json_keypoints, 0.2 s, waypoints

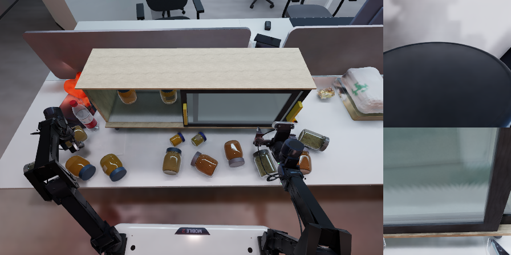R 429 -333 189, 95 5 -31, 3 -100 -9, 88. L 426 583 102, 25 34 -91, 68 60 42, 86. Camera 6 -15 891, 52 2 -85, 2 -100 -1
{"right": {"points": [314.9, -339.6, 225.8, 427.5, -279.2, 194.0, 430.5, -387.0, 184.2]}, "left": {"points": [395.9, 542.1, 210.8, 462.1, 615.0, 124.2, 389.9, 550.9, 80.0]}}

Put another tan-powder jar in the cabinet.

{"right": {"points": [321.1, -396.3, 214.5, 439.4, -364.8, 200.2, 440.7, -421.1, 198.0]}, "left": {"points": [390.2, 490.3, 243.2, 468.7, 565.2, 176.7, 404.4, 541.1, 127.4]}}
